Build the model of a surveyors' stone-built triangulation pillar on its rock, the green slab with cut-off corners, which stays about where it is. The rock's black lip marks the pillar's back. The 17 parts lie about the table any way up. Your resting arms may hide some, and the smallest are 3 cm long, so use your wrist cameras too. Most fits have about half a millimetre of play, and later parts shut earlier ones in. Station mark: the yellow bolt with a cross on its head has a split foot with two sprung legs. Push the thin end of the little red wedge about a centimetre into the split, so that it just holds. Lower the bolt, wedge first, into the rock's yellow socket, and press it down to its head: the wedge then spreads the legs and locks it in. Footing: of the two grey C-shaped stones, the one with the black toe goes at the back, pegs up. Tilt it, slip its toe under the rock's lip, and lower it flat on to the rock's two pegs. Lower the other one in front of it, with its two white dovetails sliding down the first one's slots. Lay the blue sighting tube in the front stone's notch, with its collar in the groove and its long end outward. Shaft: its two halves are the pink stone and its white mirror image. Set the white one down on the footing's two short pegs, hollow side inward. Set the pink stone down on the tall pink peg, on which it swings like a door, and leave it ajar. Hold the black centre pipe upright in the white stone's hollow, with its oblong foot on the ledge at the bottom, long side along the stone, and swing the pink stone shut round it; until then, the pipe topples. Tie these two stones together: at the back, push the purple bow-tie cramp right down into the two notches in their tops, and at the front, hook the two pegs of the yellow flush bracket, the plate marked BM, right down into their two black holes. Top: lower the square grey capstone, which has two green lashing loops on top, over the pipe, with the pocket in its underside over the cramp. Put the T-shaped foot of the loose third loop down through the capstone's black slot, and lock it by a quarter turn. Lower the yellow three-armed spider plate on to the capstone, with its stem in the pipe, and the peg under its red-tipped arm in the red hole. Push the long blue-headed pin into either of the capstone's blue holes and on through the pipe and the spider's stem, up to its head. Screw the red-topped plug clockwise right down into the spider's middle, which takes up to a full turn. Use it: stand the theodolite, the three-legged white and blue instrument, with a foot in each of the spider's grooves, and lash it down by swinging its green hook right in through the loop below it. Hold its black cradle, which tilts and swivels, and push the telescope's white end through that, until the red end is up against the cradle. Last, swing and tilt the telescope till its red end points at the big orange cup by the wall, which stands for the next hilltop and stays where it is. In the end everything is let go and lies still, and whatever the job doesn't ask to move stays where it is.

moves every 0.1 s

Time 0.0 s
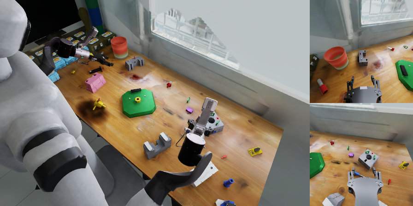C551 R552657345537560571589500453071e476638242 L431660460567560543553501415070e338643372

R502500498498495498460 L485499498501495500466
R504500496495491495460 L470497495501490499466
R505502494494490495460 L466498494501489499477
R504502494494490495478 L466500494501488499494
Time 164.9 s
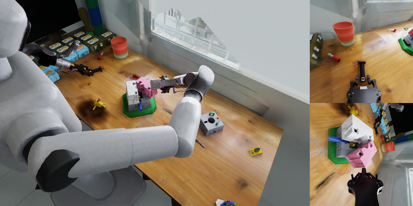C551 R504659406440564548488433573000e516604302 L395682459566567534546500411037e312579398

L500499500501500499463
L499499499501500499463
L498501499500500500476
L498501499499500501481
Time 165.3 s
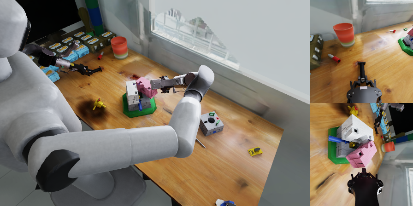C551 R504659406440564548488433573000e516604302 L395681459567566535546500411020e312579398

L499501499500500501481
L499501499500500500481
L499502499
L499502499
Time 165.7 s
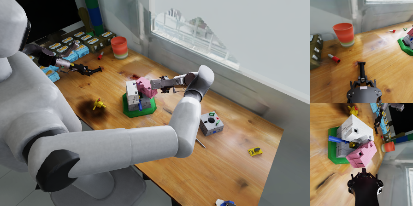C551 R504659406440564548488433573000e516604302 L395681458567566535546500411020e311579397

L498501500
L499501500
hold
hold
L499501500
L499501500
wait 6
L497478499
L495456498
L507445496503507499490
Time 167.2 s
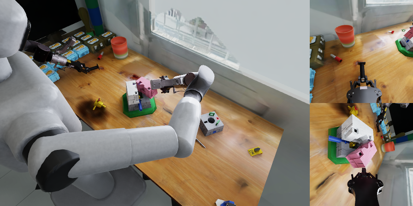C551 R504659406440564548488433573000e516604302 L393672457566568532544500410020e307578391

L518448490506514499490
L522453487507518499490
L521454486506519499490e497492493
L521459487506518499490e499492498
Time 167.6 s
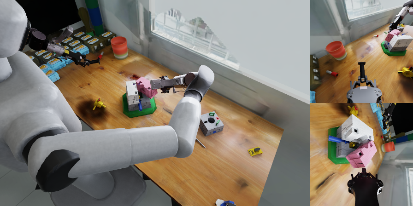C551 R504659406440564548488433573000e516604302 L401655451573566520521507402020e305576386

L519465485507518500490
L519469484507519501490
L520470485507519500490
L522471485507519500490
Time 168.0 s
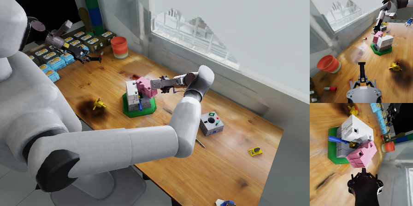C551 R504659406440564548488433573000e516604302 L407644445575566506494515401020e305575387

L522472484507519500490
L523473484508519500490
L522474484508519500490
L522475483508519500490
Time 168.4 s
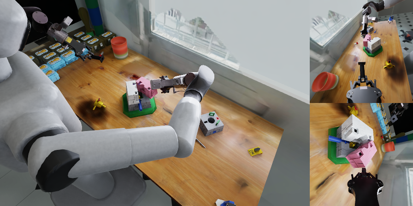C551 R504659406440564548488433573000e516604302 L415635438573568492469523408020e308577392

L522476484508519500490
L521478483508519500490
L521479484508518500490
L521480484509518500490
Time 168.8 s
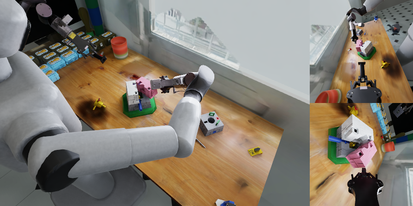C551 R504659406440564548488433573000e516604302 L422629431568570481446531422020e312578398

L521480484509519500490
L520481484509519500490
L521483485510518500490
L521484484510518500490
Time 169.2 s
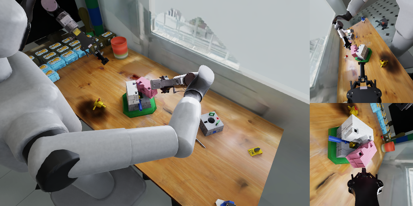C551 R504659406440564548488433573000e516604302 L430623425561575473427538443020e319579406

L521484483510518500490
L520486483510518499490
L520487483511518499490
L520489483511517500490
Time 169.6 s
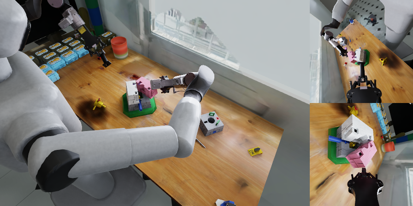C551 R504659406440564548488433573000e516604302 L437619418553579469416544468020e328580414

L521488483511517500490
L520490483511517499490
L520491483512517499490
L520493482512517499490
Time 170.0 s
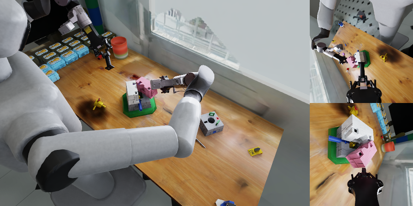C551 R504659406440564548488433573000e516604302 L445617412545584471411546495020e338579420

L521493481512517499490
L520495481513517499490
L520496481513517498490
L519498480513516498490
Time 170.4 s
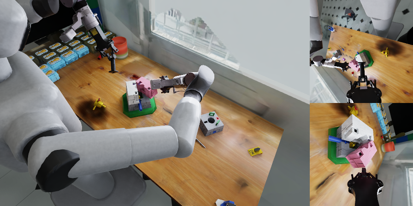C551 R504659406440564548488433573000e516604302 L453616406541588476414546523020e349577424

L519499481513516498490
L519501480513516498490e523481504
L519503480514515498490e522478502
L518503482515515497490
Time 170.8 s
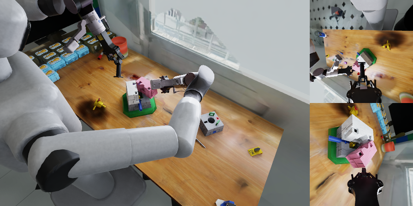C551 R504659406440564548488433573000e516604302 L461617399539591485423541548020e359572426

L519504480514515497490
L519506480514515496490
L520507479514515496490e523481498
L519509479514514496490e522478497
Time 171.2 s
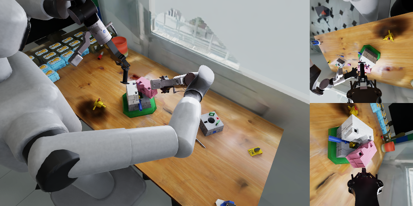C551 R504659406440564548488433573000e516604302 L470620392542590495436533570020e369568427

L518509481515514495490
L518512479514513494490
L519514479514513494490
L519517478514513494490e527492495
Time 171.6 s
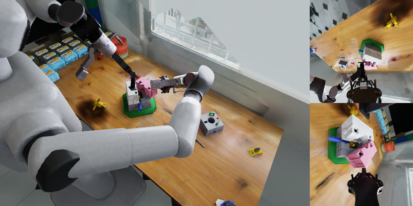C551 R504659406440564548488433573000e516604302 L478625386551586506453522585020e379565425

L519518478513512494490e528491494
L517521479513511493490
L517525480513511493490
L509521483508508496490
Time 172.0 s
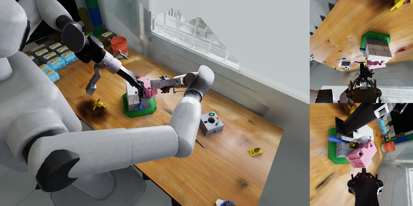C551 R504659406440564548488433573000e516604302 L486633379560579514467509594020e390565423

L509521484507507496490
L513521486508508494490
L510524484508508495490
L501516498504504497490
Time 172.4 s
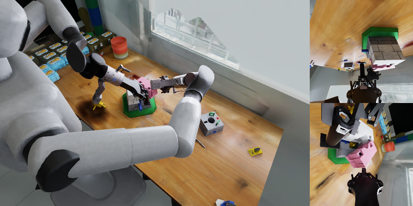C551 R504659406440564548488433573000e516604302 L491641375568572516476501597020e396568422

L494509508
L494503513
L495502510
L495501508501501500490
